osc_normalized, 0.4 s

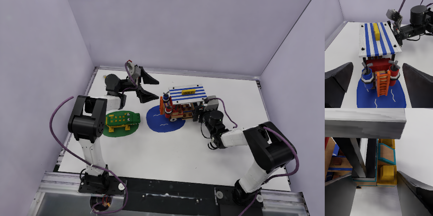R 406 -139 90, 93 24 -27, 25 -97 -1, 63. L 401 100 247, 9 -99 8, -100 -9 0, 89. Camera -135 50 882, 56 2 -83, 7 -100 3

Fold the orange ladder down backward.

[-0.001, -0.001, 0.003, 0.000, 0.000, 0.000, 0.51, 0.000, 0.000, 0.000, 0.000, 0.000, 0.000, -0.98]
